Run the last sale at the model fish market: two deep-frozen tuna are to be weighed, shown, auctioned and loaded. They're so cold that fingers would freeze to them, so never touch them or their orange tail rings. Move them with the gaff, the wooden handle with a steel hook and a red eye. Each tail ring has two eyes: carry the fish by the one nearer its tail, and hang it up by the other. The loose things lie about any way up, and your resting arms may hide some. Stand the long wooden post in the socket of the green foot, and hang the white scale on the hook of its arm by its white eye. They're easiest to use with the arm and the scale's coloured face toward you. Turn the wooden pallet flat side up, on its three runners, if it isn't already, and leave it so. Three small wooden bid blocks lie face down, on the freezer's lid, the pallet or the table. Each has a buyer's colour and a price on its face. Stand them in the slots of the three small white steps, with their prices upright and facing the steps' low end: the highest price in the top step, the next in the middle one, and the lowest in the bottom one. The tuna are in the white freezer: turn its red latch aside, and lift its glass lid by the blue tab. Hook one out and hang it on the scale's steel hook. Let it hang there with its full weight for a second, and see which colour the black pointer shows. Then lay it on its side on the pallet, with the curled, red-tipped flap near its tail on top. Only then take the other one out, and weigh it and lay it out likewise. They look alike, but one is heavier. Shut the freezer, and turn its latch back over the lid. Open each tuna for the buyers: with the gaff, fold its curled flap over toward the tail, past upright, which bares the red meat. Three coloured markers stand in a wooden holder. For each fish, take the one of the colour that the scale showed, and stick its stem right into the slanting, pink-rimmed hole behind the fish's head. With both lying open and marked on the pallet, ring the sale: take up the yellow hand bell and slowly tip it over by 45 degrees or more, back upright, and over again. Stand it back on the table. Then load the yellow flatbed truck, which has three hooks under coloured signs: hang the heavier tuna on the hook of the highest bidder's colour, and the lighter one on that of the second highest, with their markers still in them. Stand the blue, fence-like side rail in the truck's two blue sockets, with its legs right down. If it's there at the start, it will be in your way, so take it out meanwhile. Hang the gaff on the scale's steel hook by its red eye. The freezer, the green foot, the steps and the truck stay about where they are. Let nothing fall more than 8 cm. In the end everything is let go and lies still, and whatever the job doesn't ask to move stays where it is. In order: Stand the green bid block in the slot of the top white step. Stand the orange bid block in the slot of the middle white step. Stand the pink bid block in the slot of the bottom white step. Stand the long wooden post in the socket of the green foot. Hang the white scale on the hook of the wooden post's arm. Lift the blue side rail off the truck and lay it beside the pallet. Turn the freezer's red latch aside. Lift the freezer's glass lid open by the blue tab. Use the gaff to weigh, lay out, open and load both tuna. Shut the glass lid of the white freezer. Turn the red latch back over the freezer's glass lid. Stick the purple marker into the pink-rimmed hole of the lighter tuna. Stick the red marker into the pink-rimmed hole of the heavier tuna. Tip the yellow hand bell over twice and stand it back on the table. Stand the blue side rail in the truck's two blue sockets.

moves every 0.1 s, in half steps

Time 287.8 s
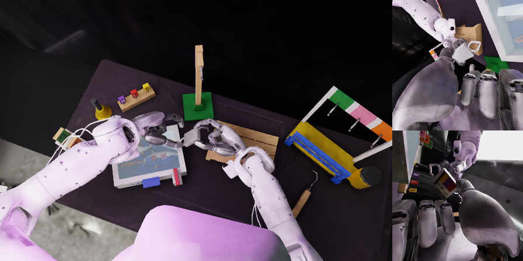C570 R498722326401487498506469405045e564706232 L482720327571567477501532595063e384677259

hold
R500498500e500502498
R500494502499502504490e501500498
R501490504498502507490e502500500
R504482507496502507490e502498501
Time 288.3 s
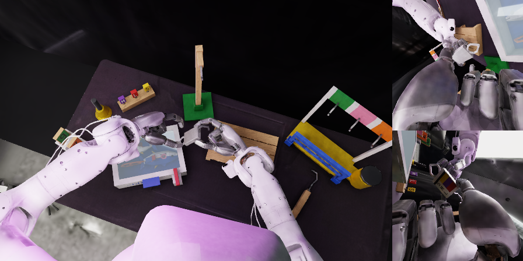C570 R498720327401484499506468405045e564706232 L482720327571567477501532595063e384677259

R504476509495504512490e504498501
R505474511493504514490e505496503
R508470515491504514490e505496503
R508466515492504516490e505496503
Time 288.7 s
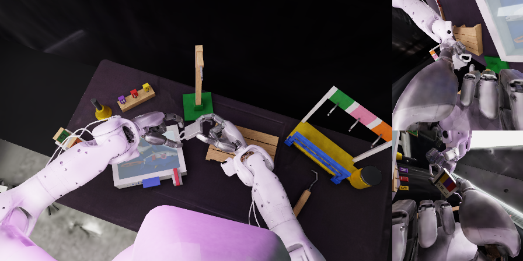C570 R499714330404473503507463407045e565705232 L482720327571567477501532595063e384677259

R508464515491504521490e505496505
R510464516487504522490e505494505
R512462518485502522490e507494504
R512462518485502524490e505494505
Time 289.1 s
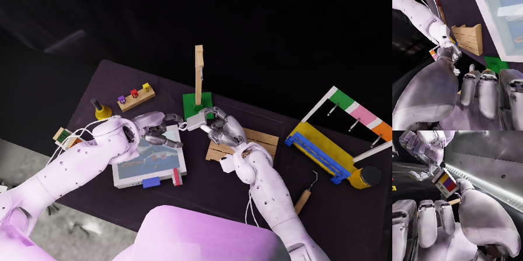C570 R502706333410458509512455411045e566704233 L482720327571567477501532595063e384677259

R510462516484502527490e507494504
R510462516480500529490e509492504
R512462516480498529490e509492504
R512464514480498529490e509492504
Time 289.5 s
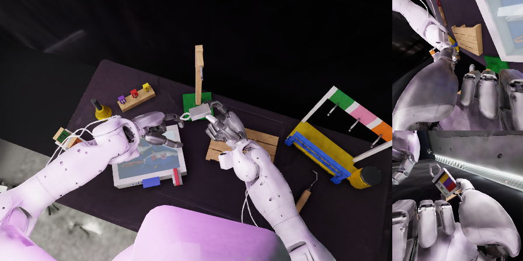C570 R505697337422440517523446419045e568702234 L482720327571567477501532595063e384677259

R510468514476496530490e509492504
R509470512476494530490e509492504
R507470511476494530490e509492504
R507474511475492533490e509492504
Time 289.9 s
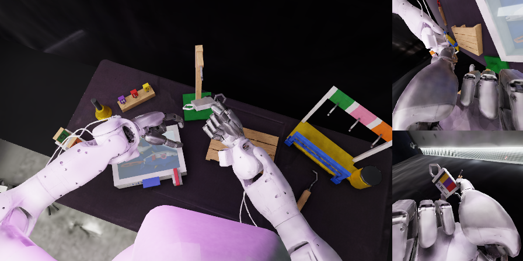C570 R507691340437427527541440432045e570700235 L482720327571567477501532595063e384677259

R504476509473490533490e510490506
R502478508473488533490e510490506
R501480506475486533490e509490504
R499482504475486533490e509490504
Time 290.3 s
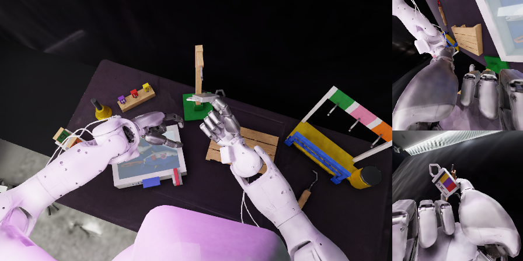C570 R508687342452420536560440447045e572699236 L482720327571567477501532595063e384677259

R499484502475486533490e509492504
R496484499475484533490e511492502
R496486499475484531490e511490503
R494488499475484531490e509490504
